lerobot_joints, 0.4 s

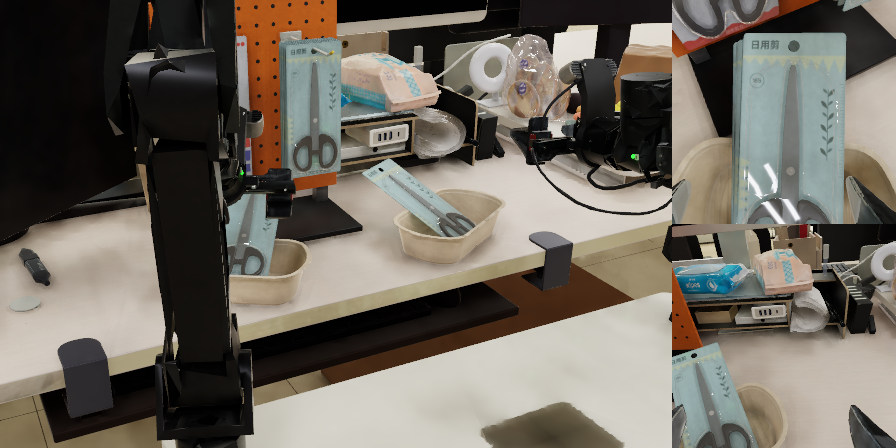R joints 19 21 8 6 17 7, 265 -267 171, 99 3 -12, 2 -100 -9, 88. L joints -21 77 42 -5 4 5, 348 150 107, 66 -35 -66, -47 -88 -1, 89. Camera -582 487 517, 81 -42 -40, -46 -89 0
{"right_j1.pos": 19.1, "right_j2.pos": 20.7, "right_j3.pos": 8.0, "right_j4.pos": 6.4, "right_j5.pos": 17.3, "right_j6.pos": 6.9, "right_grip.pos": 99, "left_j1.pos": -21.3, "left_j2.pos": 77.0, "left_j3.pos": 42.0, "left_j4.pos": -4.7, "left_j5.pos": 3.8, "left_j6.pos": 4.6, "left_grip.pos": 100}

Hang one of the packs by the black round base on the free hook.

{"right_j1.pos": 19.1, "right_j2.pos": 20.7, "right_j3.pos": 8.3, "right_j4.pos": 5.7, "right_j5.pos": 17.6, "right_j6.pos": 7.3, "right_grip.pos": 100, "left_j1.pos": -21.9, "left_j2.pos": 81.8, "left_j3.pos": 47.3, "left_j4.pos": -9.0, "left_j5.pos": 5.5, "left_j6.pos": 6.2, "left_grip.pos": 100}
